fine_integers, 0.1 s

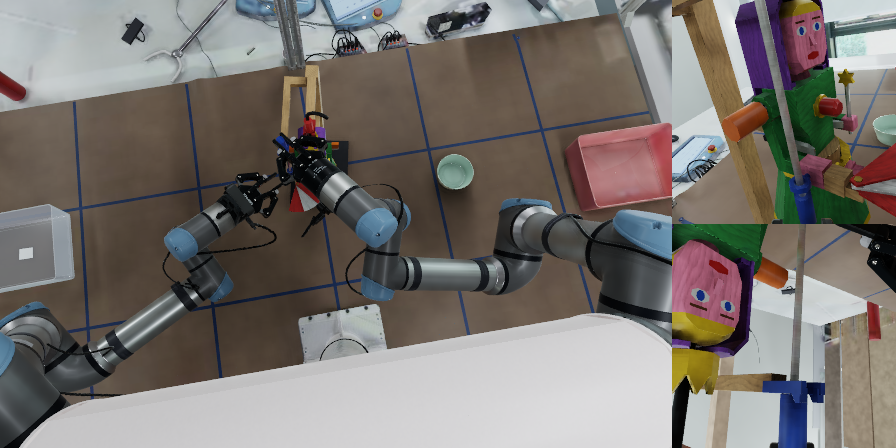R 516 54 481, 80 54 -27, -56 83 0, 18. L 495 102 274, 50 -78 -39, -87 -46 -20, 28. Camera 155 -8 1347, 18 -3 -98, -18 -98 -1
51584,5427,48089,-5466,17792,4097,1794,49512,10220,27442,18982,-13196,14205,2831

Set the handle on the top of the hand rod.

51370,5457,48677,-5449,17750,4175,42,49524,10194,27441,18983,-13197,14198,2808
